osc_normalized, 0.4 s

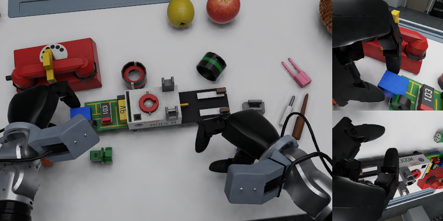R 214 -56 78, -17 57 -80, 83 52 19, 26, tips 4 67 127, 3 100 122, -41 42 60. L 320 181 45, 8 -43 -90, -98 11 -14, 30, tips 5 -65 119, 1 -109 126, -40 -49 61. Camera 54 30 776, 34 -3 -94, -8 -100 0

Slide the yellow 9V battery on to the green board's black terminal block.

[0.000, 0.000, 0.000, 0.000, 0.000, 0.000, 0.32, 0.000, 0.000, 0.000, 0.000, 0.000, 0.000, 0.000, 0.000, 0.000, 0.001, -0.022, -0.003, 0.000, 0.000, 0.000, 0.70, 0.000, 0.000, 0.000, 0.000, 0.000, 0.000, 0.000, 0.000, 0.000]
